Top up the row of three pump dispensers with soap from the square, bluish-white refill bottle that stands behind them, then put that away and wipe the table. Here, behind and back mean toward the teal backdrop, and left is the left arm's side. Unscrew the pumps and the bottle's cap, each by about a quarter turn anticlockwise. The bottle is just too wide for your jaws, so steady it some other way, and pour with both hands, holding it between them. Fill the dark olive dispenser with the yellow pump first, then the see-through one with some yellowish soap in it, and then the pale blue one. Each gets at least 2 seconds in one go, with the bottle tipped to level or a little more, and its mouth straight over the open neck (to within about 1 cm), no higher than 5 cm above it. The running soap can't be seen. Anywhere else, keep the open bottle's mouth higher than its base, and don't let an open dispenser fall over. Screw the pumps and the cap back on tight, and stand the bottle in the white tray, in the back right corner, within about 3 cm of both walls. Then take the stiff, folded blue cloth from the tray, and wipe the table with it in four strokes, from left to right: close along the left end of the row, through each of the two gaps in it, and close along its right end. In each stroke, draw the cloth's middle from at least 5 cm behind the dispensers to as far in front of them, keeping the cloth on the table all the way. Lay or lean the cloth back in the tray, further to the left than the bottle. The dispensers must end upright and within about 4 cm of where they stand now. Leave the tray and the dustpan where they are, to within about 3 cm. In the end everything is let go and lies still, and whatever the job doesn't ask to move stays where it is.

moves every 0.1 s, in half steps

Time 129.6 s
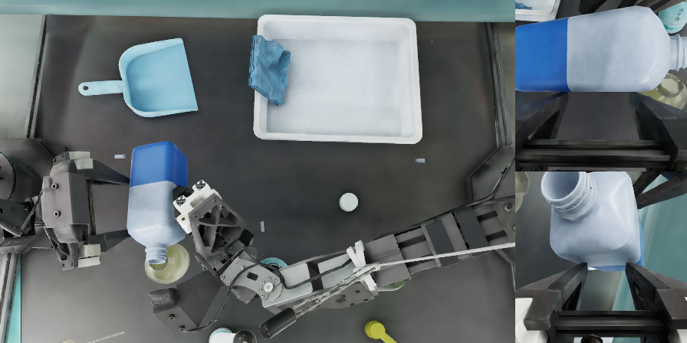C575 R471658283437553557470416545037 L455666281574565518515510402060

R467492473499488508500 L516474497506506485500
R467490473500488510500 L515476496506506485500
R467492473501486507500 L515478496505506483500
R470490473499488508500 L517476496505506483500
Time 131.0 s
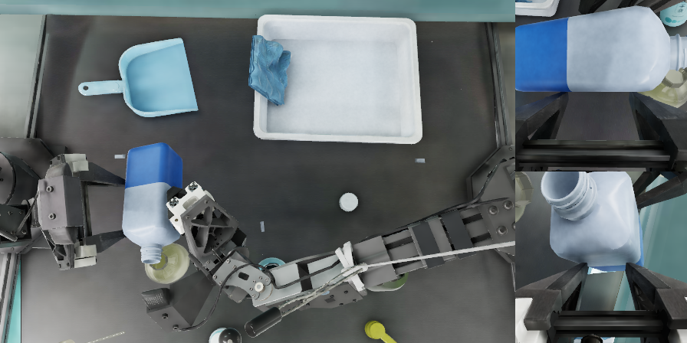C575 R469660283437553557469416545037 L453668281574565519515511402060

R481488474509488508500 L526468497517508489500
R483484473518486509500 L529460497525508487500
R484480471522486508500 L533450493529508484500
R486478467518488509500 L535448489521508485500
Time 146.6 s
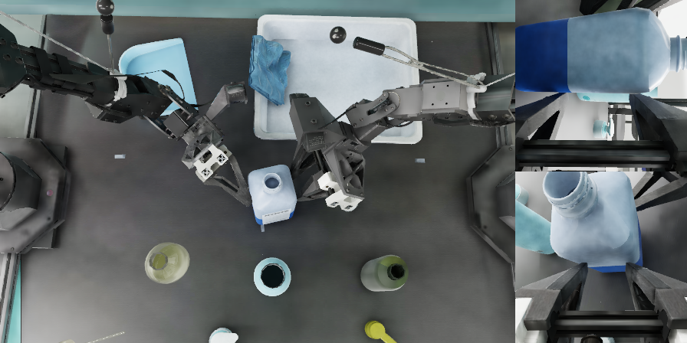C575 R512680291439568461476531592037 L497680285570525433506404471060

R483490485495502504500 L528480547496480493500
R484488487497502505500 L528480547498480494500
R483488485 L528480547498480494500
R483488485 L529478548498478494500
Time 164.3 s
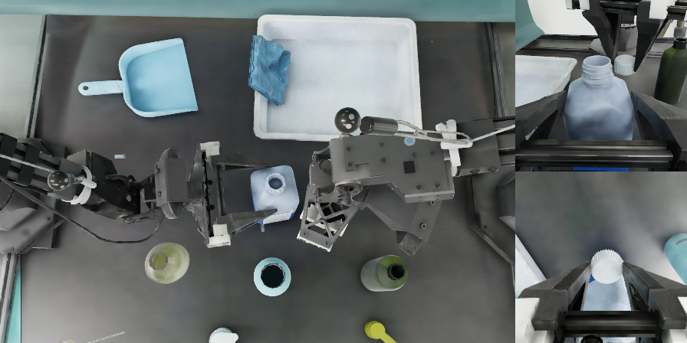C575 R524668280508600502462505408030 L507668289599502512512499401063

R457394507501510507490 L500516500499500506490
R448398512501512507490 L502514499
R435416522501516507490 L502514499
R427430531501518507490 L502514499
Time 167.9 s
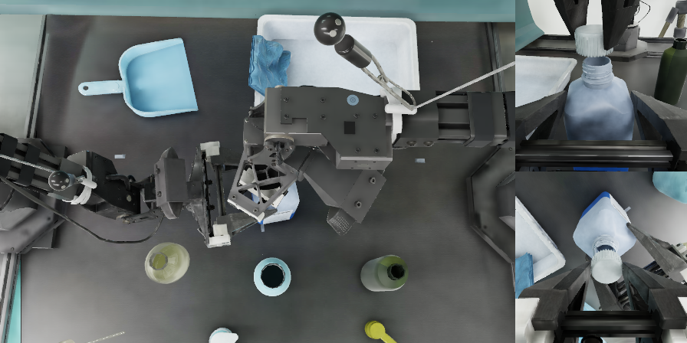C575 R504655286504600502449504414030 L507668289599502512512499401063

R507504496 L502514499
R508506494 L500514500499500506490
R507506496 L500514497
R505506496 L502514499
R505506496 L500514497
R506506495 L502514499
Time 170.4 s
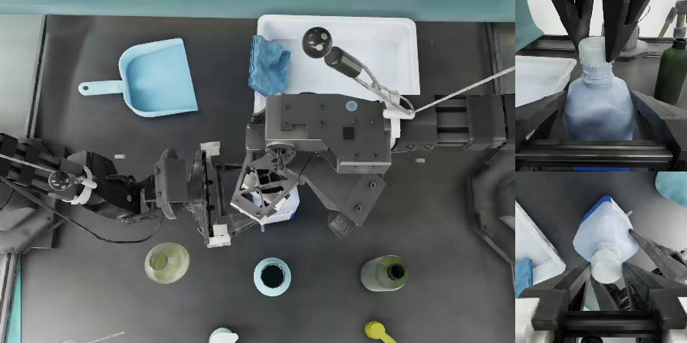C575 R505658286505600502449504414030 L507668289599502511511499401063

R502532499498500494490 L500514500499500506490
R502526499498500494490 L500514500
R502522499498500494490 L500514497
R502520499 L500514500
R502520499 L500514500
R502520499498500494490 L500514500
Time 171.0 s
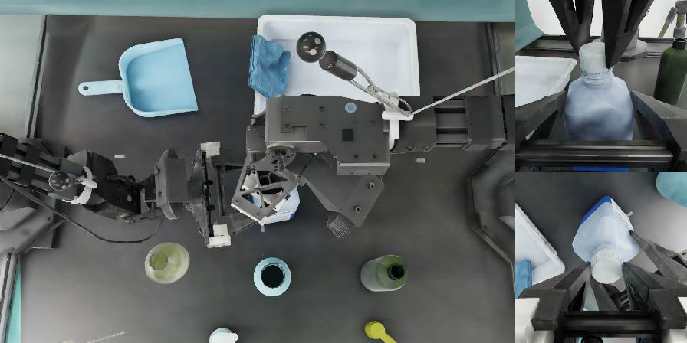C575 R505659286505600502448504414030 L507668289599502511511499401063

R502522499498500494490 L500514500499500506490
R501516502 L500514500
R502512499 L500514500
R500500500500500500490 L500514500
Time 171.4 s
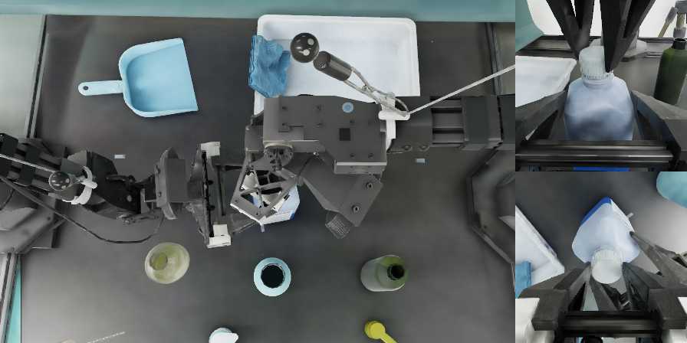C575 R505660286506600501448504415030 L507668289599502511511499401063

L500514500
L500514500
L500514500
R500506500 L500514500
R500512500 L500514500
R500512500500512500490 L500514500
R500510500500526500490 L500514500
R500512500500534500490 L500514500
R500512500500534500490 L500514500
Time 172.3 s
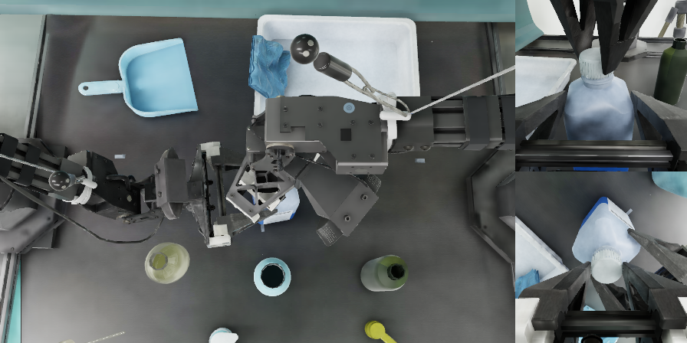C575 R505660286505600501435504424030 L507668289599502511511499401063

R500512500499534498490 L500514500
R501510502499534498490 L500514500499500506490
R501510502499534498490 L499514498499500506490
R500512500500536500490 L500514500
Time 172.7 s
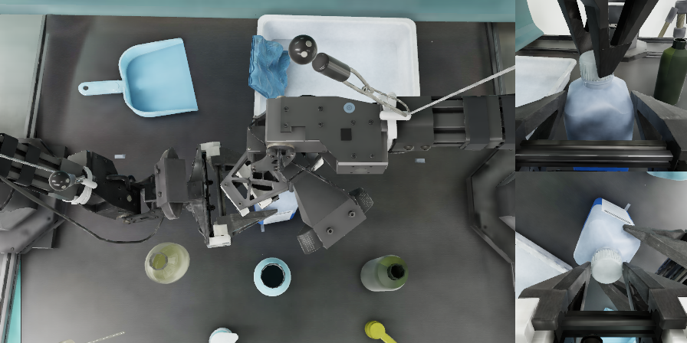C575 R505661286505600499420504440030 L507668289599502511511499401063

R498510501502558499490 L500514500
R501508502500582497490 L500514500
R501510502502594496490 L500514500
R501510502502594496490 L500514500
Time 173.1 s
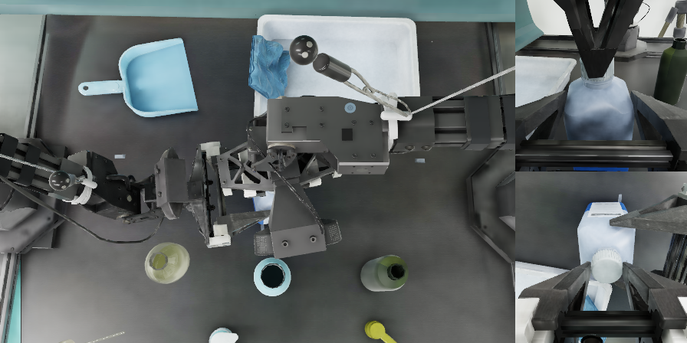C575 R504661287504600496401504488030 L507668289599502511511499401063

R501510502502594496490 L500516500499500506490
R500510503502594496490 L500514500
R501510502502578496490 L500514500
R501508502502560496490 L500514500498500507490
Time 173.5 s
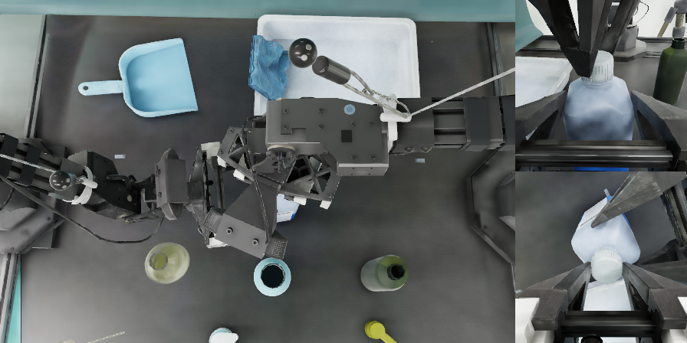C575 R504661288503600495409505540030 L507668288599502511511500401063

R500510503502552496490 L500514500498500507490
R500510503502552496490 L498514501498498507490
R501510502500542497490 L498514501497498505490
R501508502500534497490 L498514501497498505490
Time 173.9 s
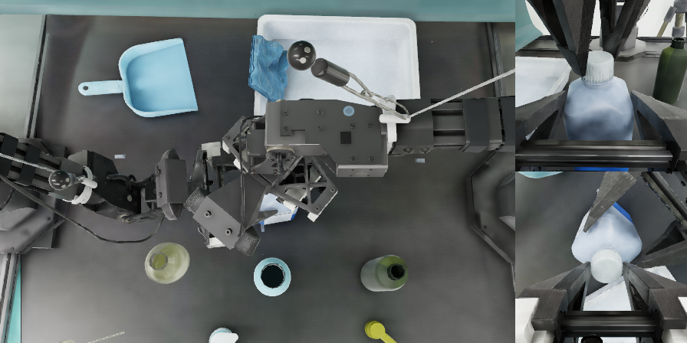C575 R505661288502600495423505563030 L507668288599502511511500401063

R500508503500520497490 L498514501
R500508503500510497490 L500514503499498506490
R500508503 L500514503497498505490
R500508503 L500514503497498505490
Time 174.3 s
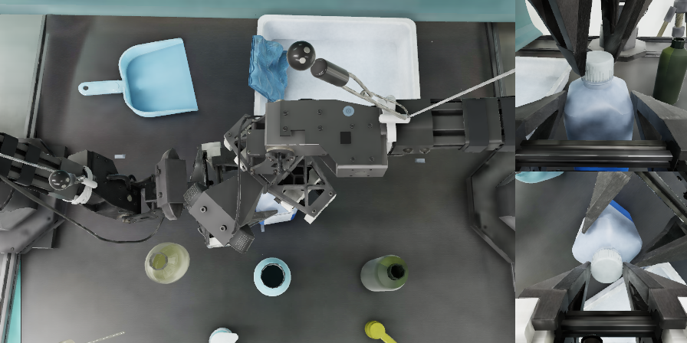C575 R505661288502600495426505567030 L507668288599502511511500401063

R500508503 L500514503497498505490
R500508500 L498514501
R500508500 L498514501499498506490
R500508503 L498514501
R500508500 L500514503497498505490
R500508500 L500514503497498505490
R500508503 L500514503497498505514
R500508503 L500514503497498505500
R500508500 L498514501
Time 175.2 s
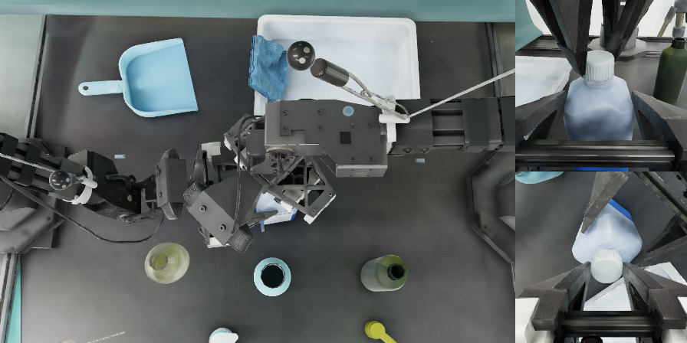C575 R505661288502600495426505567030 L507668288599502511511500401065

R498508501 L498514501
R500508503 L500512503
R500508503 L500506500
R498508501 L496486501
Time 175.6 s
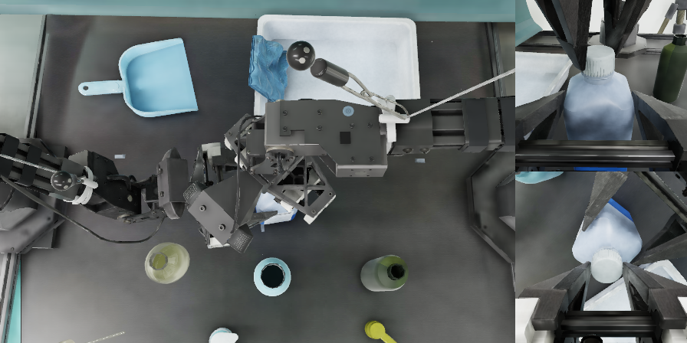C575 R505661288503600495427505568030 L507669288599504511511499401065

R500508503 L496468501
R500508503 L469462497
R498508501 L442460493
R500508503 L426462491502500493500
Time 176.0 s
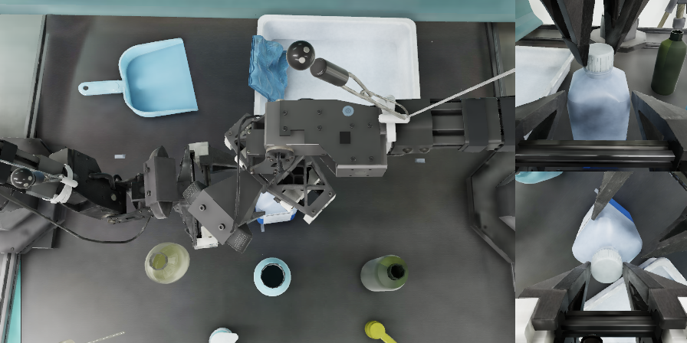C575 R505661289503600495427505568030 L500667288599508512512499401065

R500510500 L418468492502500493500
R498478501 L446476490502500493500
R498454501 L477478491502502493500
R496424501 L495482494
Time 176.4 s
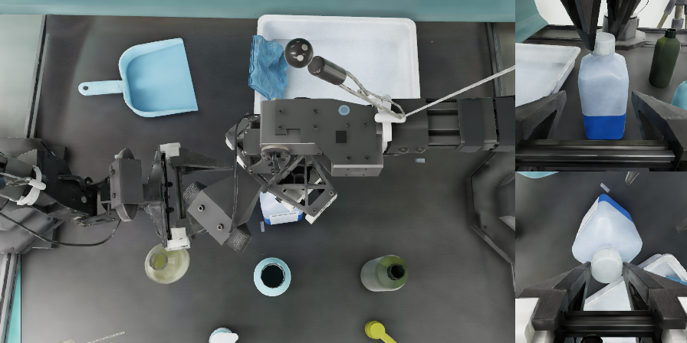C575 R506659288507600495427509568030 L492666287599507512512499401065

R490402500501500507490 L499482496
R488400502500500510490 L499482496
R500406518500504510490 L499482496
R509412536500508510490 L499488496
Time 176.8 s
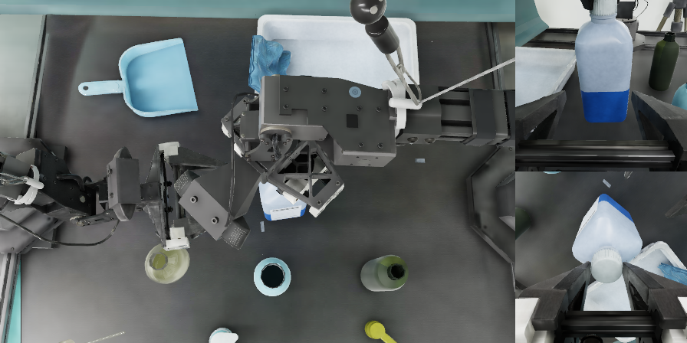C575 R507647289508600494427510568030 L492664287599505512512499401065

R513420544500510510490 L499494496
R522432562502512512490 L500496497
R534442573503512513490
R540450581503510513490
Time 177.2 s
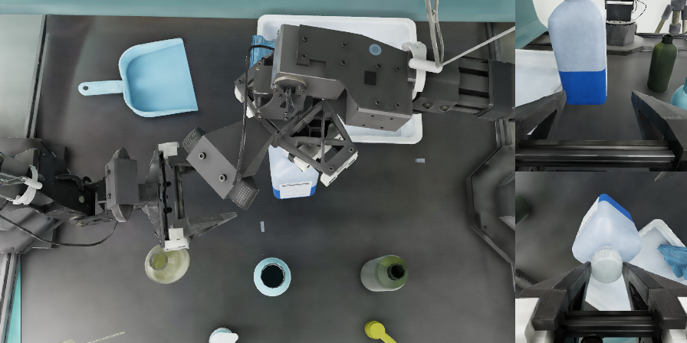C575 R511641298508599493431510572030 L492664287599504511511499401065

R531460560503508510490
R530468558505508509490
R535472562504506507490
R544472575504508507490
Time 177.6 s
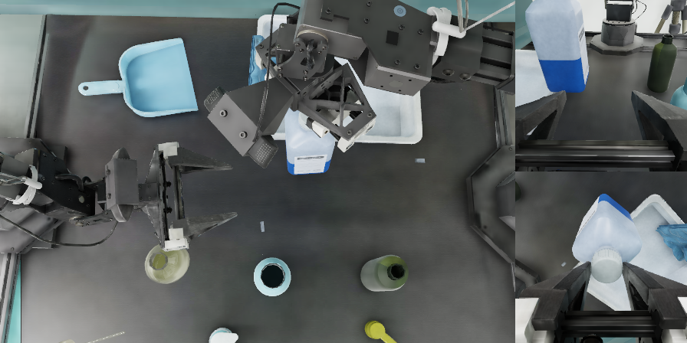C575 R517640307509599493434511574030 L492663287599504511511499401065

R534472560505508509490
R537472561505506509490
R541478562502504509490
R547478573505506509490
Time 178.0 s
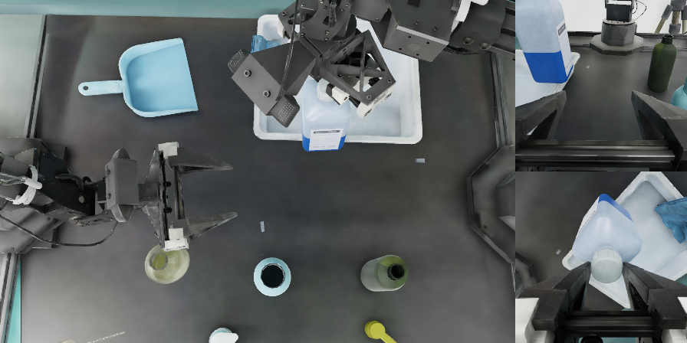C575 R523641317509599493436511576030 L492663287599504511511499401065

R535476559505508509490
R536478556505506509490
R541480560504504507490
R548482572504504507490
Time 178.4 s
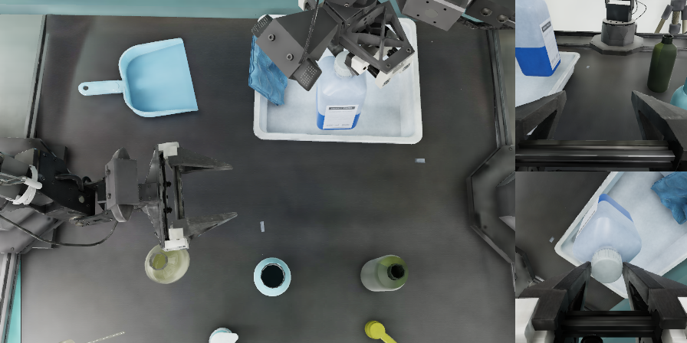C575 R529641327509599492438511577030 L492663287599504511511499401065

R537480558505506509490
R538480556505506509490
R541480557505502509490
R551482569505504509490
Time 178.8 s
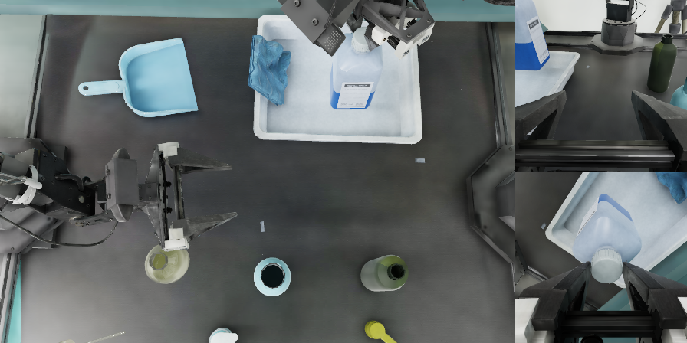C575 R536642336507599492439511578030 L492664287599504511511499401065

R539480554506506508490
R540480552506504508490
R543480555506500508490
R549480563506502508490
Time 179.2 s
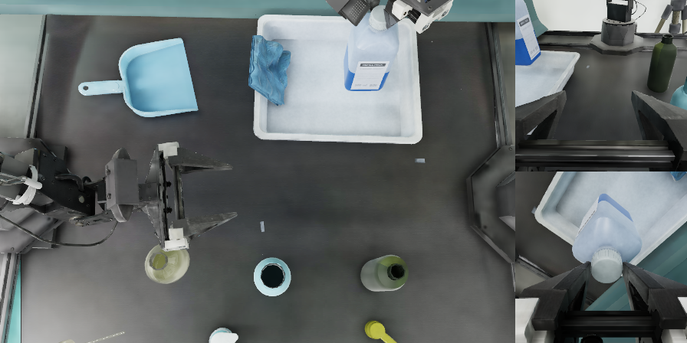C575 R543643345507599491439511579030 L492664287599504511511499401065

R543480555506506508490
R537478545506504508490
R530478537506500508490
R531478534506500508490
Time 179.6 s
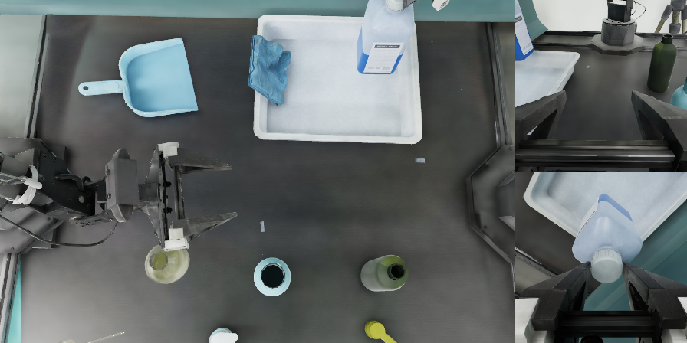C575 R549643353505599491440511579030 L492664287599504511511499401065

R527478533506502508490
R523478528508502506490
R518478522508502506490
R515478519508500506490
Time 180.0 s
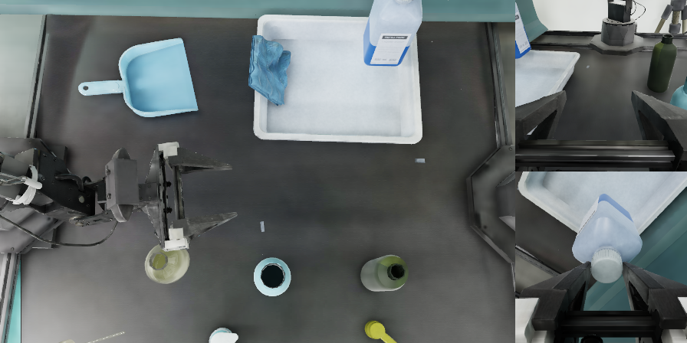C575 R552643356505599491440510580030 L492664287599504511511499401065

R516478520508500506490
R516476520508502506490
R516476520508502506490
R513476515507502505490
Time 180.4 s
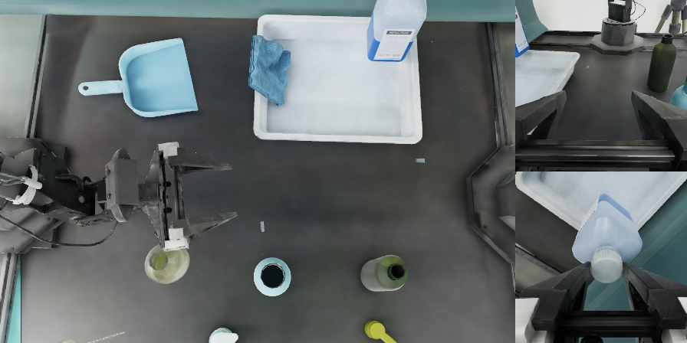C575 R554643358504600491441509580030 L492664287599504511511499401065

R509478511507502505490
R505478509507502505490
R505478509507500505490
R504478507508500506490
R504478507508500506490
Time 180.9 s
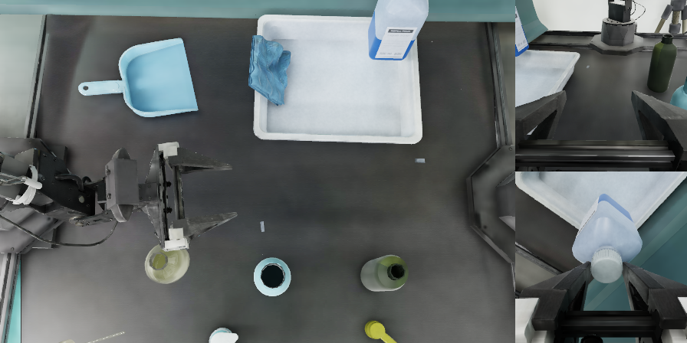C575 R554643359503600492440509580030 L492664287599504511511499401065

R504480507507502505490
R501486504
R500492503
R500492503
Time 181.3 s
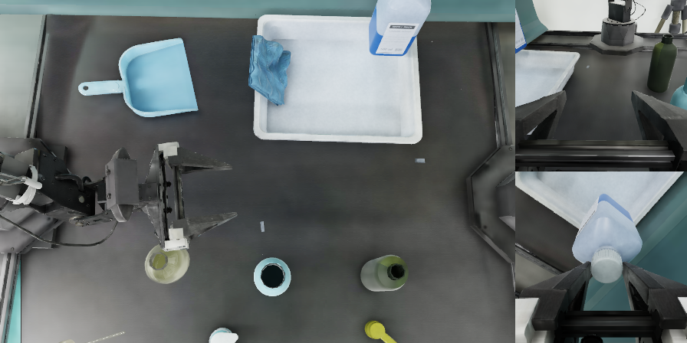C575 R555641359502600493441507580030 L492664287599504511511499401065

R498494504
hold
hold
hold
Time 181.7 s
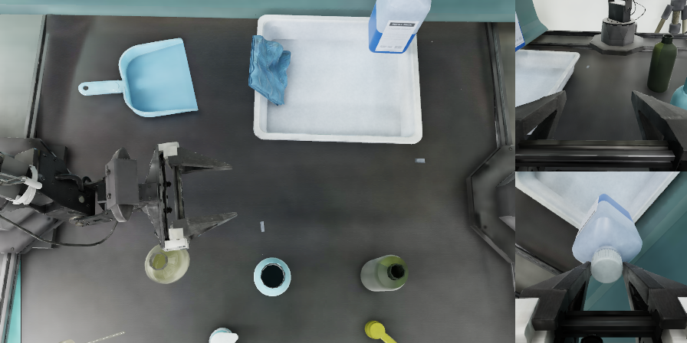C575 R555640359502600494441506580030 L492664287599504511511499401065

hold
R501522502
R503540503500498500490
R504562502
R507568499
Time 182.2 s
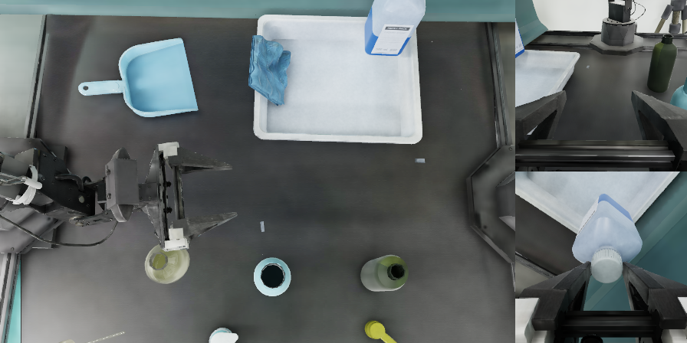C575 R554646361501600496441504580030 L492664287599504511511499401065

R505554496
R505548496
R506546495
R506546495
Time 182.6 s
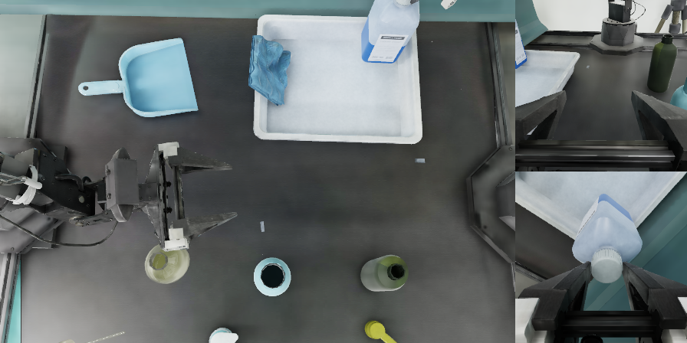C575 R555653361500600496440503580030 L492664287599504511511499401065

R506542495
R505538496495498497490
R503534495495498497490
R503534495495498497490
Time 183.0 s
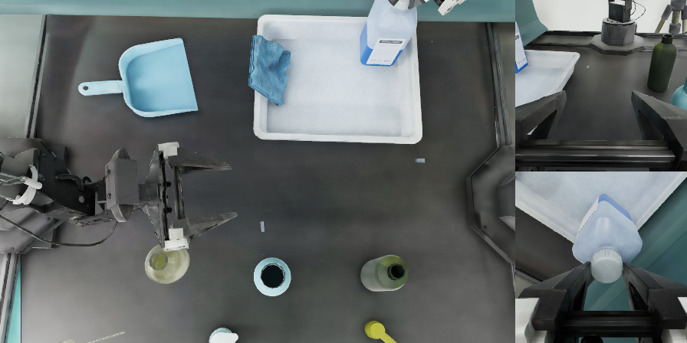C575 R555656361500600497440503580030 L492664287599504511511499401065

R505538493495500497490
R502540493493500495490
R503536495493500495490
R505530493493500495490
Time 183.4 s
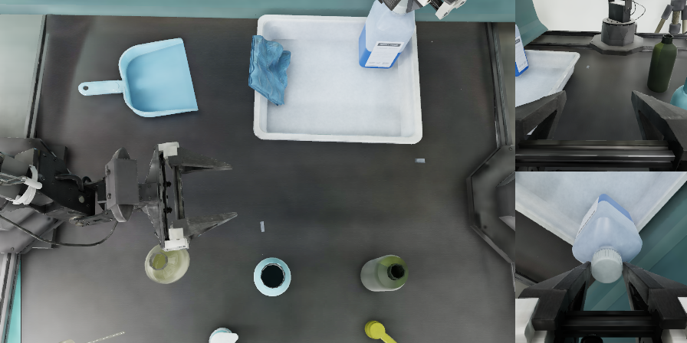C575 R555658361500600497440503580030 L492664287599504511511499401065

R504526492495500497490
R505524493495500497490
R505522493495500497490
R503520495495500497490
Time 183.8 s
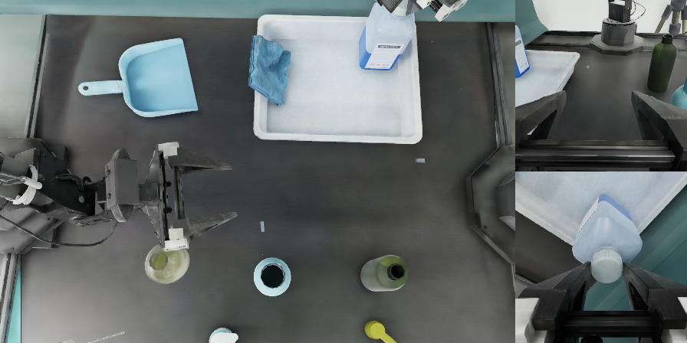C575 R555660361500600496440503580030 L492664287599504511511499401065

R503518495496500495490
R502512496
R500506497
R500506497
R500506497
R499506498
R500506497
R500506497
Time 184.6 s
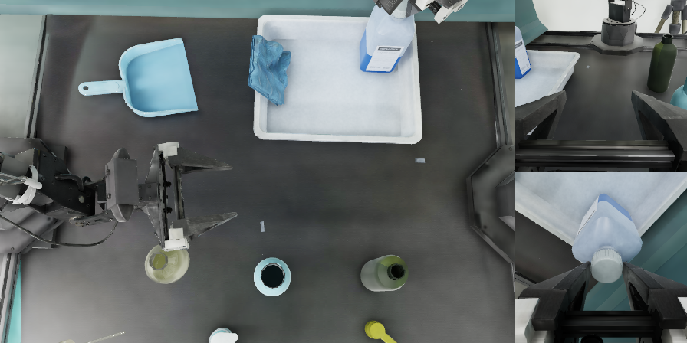C575 R555660360501600495440504580030 L492664287599504511511499401065

R500506497499500498521
R502506499499500498521
R499502498499500498515
hold
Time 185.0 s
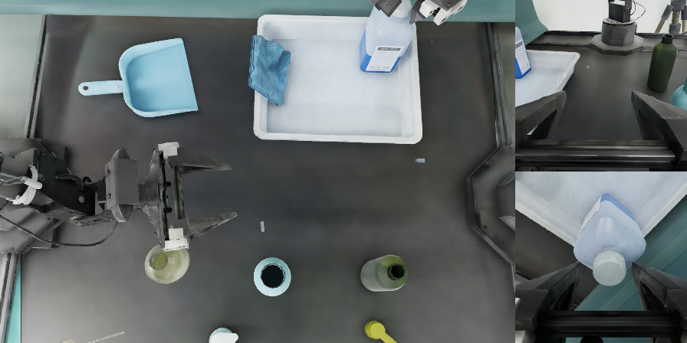C575 R556662360502600494440506580049 L492664287599504511511499401065

R497496500
R497494503
R497494503
R484470493498500504500 L490492498513508503500
R470444486495500507500 L481484492525516505500
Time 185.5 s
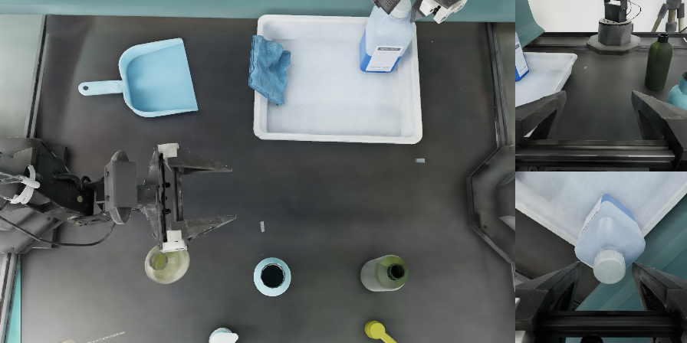C575 R555659360502600493441507580049 L491662285600505508508504400065

R473450486497498505500 L482486497521512504500
R460476473494498508500 L480490501520510502500
R444498463489498512500 L479492496521512504500
R430510452485496513500 L478492495525514505500
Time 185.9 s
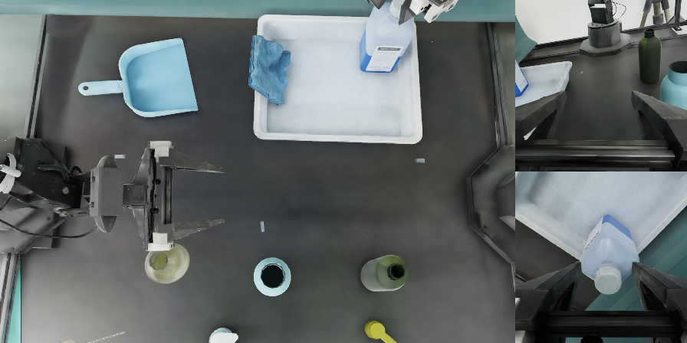C575 R547656355497599488439508579049 L488660284600505500499517401065

R448508465489496509500 L484496500517510505500
R450508464489496509500 L482498497517510502500
R444510460489498512500 L479496494521512504500
R433514449486496514500 L477494491524514504500
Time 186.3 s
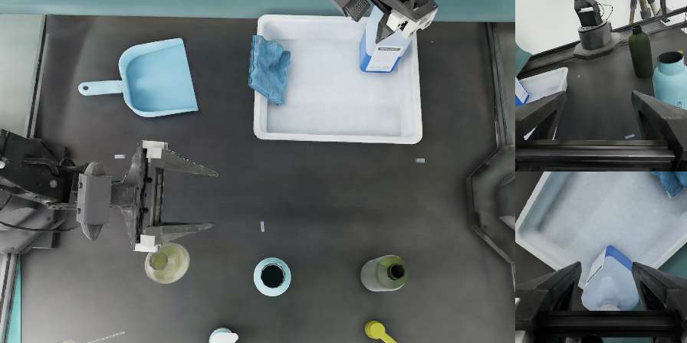C575 R538658347493598480438511577049 L485658282599507492491528404065

R450508461489496512500 L483498495515508503500
R450510461489496512505 L482502497517508505500
R446512456487496513505 L478502492521512504500
R436514447484494515500 L474500490524514504500
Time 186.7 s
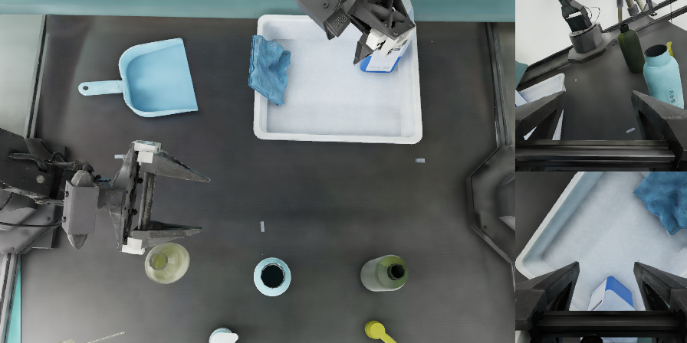C575 R530661340487595473435512575053 L482657280598509486483539409065

R453510458489496512500 L482502494517508505500
R455510457489496512500 L481504492517508505500
R450514451486496514500 L478506489519510505500
R441520440483494514500 L476506486524514504500
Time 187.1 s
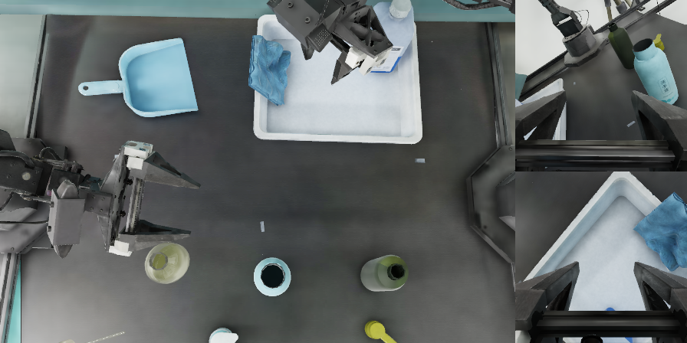C575 R521663332481592466432513573053 L478656277597513480476549416065

R459516453488494510500 L482508491517510505500
R461516452486494511500 L482510491517510505500
R455516449486494514500 L480510491519510505500
R446520441481494515500 L474510487522512505500
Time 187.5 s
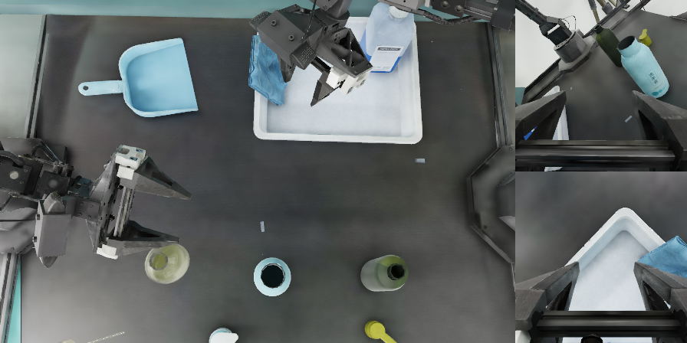C575 R513665324475587458429513569053 L475656274595516474469558424065

R461514452486494511500 L482510494517508505500
R461516449486494511500 L482510491517508505500
R456516446486496514500 L478512489521510506500
R448520437483496517500 L475514485523514507500
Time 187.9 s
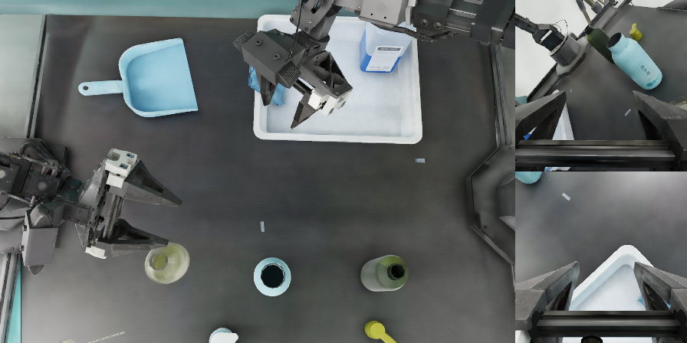C575 R505668315470582451426513566053 L471657272593521470464566434065

R462514451487496513500 L481512487517510505500
R464514449487496513505 L483514488518510506495
R457516447486498514505 L480514485519510508495
R451520437483496517500 L476516483522512508500
